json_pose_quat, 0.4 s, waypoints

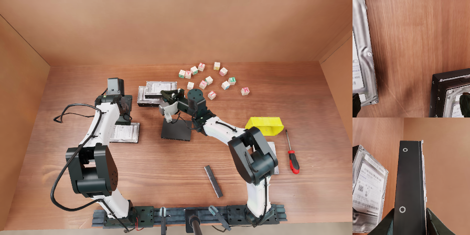R 485 108 155, 56 80 -21, 37 -1 93, 25. L 434 282 94, 31 6 -95, 95 -6 30, 84. Camera 74 56 881, 38 0 -92, -1 -100 0
{"right": {"position": [0.485, 0.108, 0.155], "rotation": [0.092, 0.347, 0.697, 0.621], "gripper": 0.025}, "left": {"position": [0.434, 0.282, 0.094], "rotation": [0.086, 0.715, 0.681, 0.132], "gripper": 0.084}}

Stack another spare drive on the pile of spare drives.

{"right": {"position": [0.524, 0.161, 0.131], "rotation": [0.089, 0.356, 0.698, 0.614], "gripper": 0.000}, "left": {"position": [0.380, 0.333, 0.099], "rotation": [0.052, 0.709, 0.691, 0.129], "gripper": 0.091}}
